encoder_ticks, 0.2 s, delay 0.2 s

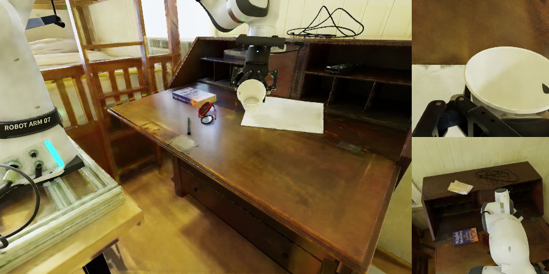R joints -10 34 -15 -96 -8 113 -44, 526 -292 77, -38 -13 -91, -42 91 4, 79. Camera -37 -623 299, 63 61 -49, 68 -73 -3
1929,2435,1880,960,1962,3333,1544,79

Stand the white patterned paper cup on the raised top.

2017,2504,1850,1054,1788,3184,1540,79
